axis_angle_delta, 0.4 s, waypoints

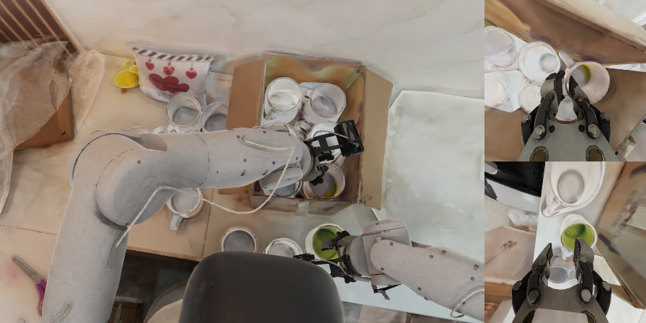R 227 -172 136, -7 20 -98, 94 34 1, 40. L 420 -118 148, 20 -45 -87, -90 -44 2, 7. Camera 180 18 1228, 20 3 -98, 17 -99 0

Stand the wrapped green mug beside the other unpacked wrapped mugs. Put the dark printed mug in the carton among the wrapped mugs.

right position: 0.0 0.0 0.0; rotation: -0.34 0.85 0.41 0.1; gripper: 4.2
left position: 0.0 0.0 -0.9; rotation: 0.82 0.29 -0.50 0.2; gripper: 0.0
